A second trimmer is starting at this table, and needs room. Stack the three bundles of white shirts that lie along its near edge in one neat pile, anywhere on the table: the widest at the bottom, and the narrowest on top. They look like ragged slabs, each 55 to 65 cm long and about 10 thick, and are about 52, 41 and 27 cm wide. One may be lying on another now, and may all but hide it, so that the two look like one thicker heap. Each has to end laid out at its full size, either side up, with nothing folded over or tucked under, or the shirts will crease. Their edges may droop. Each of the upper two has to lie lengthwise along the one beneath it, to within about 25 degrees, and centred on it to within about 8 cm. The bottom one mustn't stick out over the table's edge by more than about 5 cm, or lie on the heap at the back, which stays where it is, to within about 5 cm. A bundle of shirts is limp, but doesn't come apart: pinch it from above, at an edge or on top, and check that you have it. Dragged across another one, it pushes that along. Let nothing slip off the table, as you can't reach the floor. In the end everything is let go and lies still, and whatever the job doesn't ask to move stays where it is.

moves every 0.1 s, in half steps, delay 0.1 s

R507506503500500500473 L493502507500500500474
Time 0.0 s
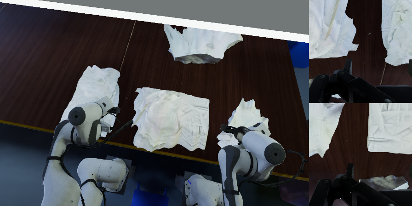C566 R607704303508588547402498520089e562661160 L431708337508589546402498521089e415661188

R513512508500502500473 L486506512500500500474
R532528519498504502476 L464514530498500500477
R552544530497506505485 L445520550496502501487
R581568547491510508494 L415532577490502504500
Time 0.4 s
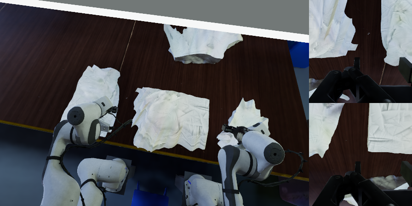C566 R608707304508588548402497521062e563659163 L428709339508589546402499520062e415659191

R603588558485514509500 L395538599485502505500
R626608572473518510500 L374544620473504509500
R641618582463522512500 L359550637463504510500
R651626589456526513500 L350554648456504513500
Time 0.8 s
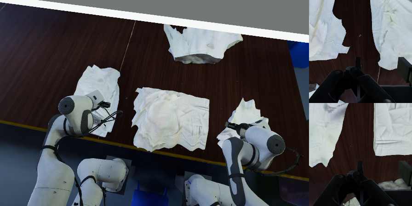C566 R620720311505591541405492530062e569647179 L412715350509592539402500521062e415648207

R656634596450528514500 L348558657450504514500
R645644594450528514500 L352560656448506515500
R630652590452530514500 L354558658447506513500
R601654572457528511500 L356556658455506511500
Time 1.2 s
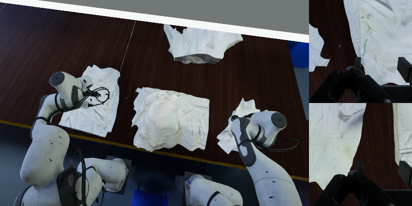C566 R637737320503598522409493542062e578636207 L392722365504598521402500522062e415637237

R577650558463524510500 L356554658463506510500
R549636539473518509500 L356554658477508508500
R533620527481514505500 L353554654487508506500
R523596518488512504500 L349554651497508507500
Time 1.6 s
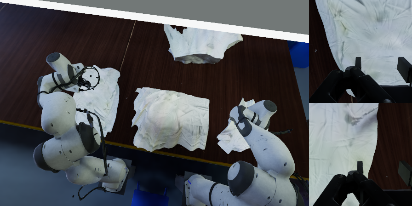C566 R646760326500600504414497551062e587638236 L371731386500600507403499523062e418640273

R519578517494508501500 L348554647503506508500
R515552516498506500500 L354558644508506509500
R513536516 L358564645512508510500
R509518515 L371578637512508510500
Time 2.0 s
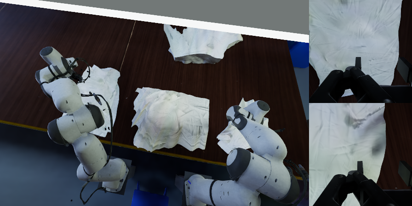C566 R647772326499600499415500553062e590641247 L349739404496599509403494524062e414653298

R509506515 L380590631512506510500
R507500515 L407604609509506507500
R507498515 L430614591509506505500
R506500513 L458616566509504505500
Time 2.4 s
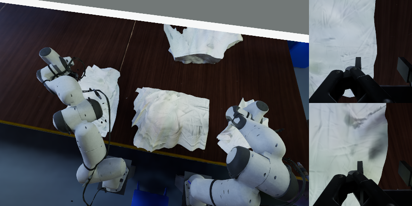C566 R648774326499600499416500554062e590642248 L331755419492599514404489525062e405671312

R506500513 L477612546507504503500
R506502511 L491594532506504501500
R505502507 L496574523506504499500
R503502504 L495548519506504499500
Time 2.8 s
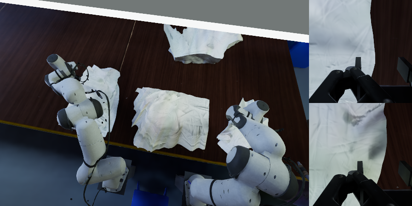C566 R648773328499600500416499555062e591642249 L329771423490598515404487525062e402681317

L497530517
L496514515
L498504514
L500498514
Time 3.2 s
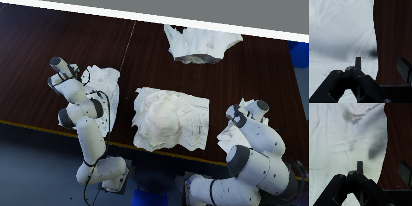C566 R649774328499600500416499555062e591642249 L328777423490598516404486526062e401684318

L500498514
L500498514
L500498512
L497500509
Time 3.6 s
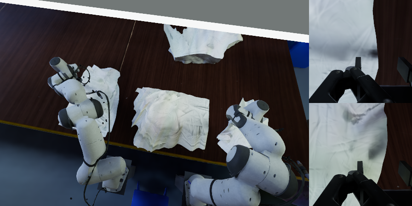C566 R649774328499600500416499555062e591642249 L329776424491598517404486526062e401684318

L497502505
L498502502
hold
hold
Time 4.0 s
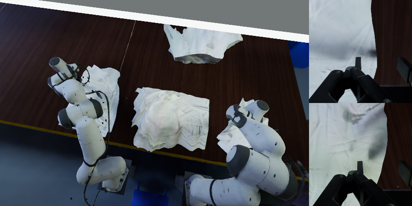C566 R649774328499600500416499555062e591642249 L328777425491598518405486527062e400684318

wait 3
R494498503 L498504500
R491498506 L494510501
R489498506 L494512501
R487498508 L490516502
